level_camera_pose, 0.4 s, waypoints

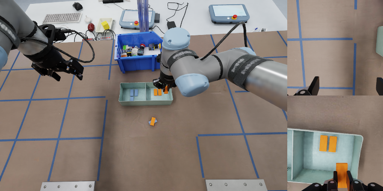R 80 575 301, 0 100 0, 100 0 9, 18. L -314 421 276, 0 100 0, 100 0 0, 89. Camera 696, -5 91 42, 100 5 0
R520644325500600500600500509018 L422605319500600500600500500089

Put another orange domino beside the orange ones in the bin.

R515668323500600500600500500000 L421605319500600500600500500089
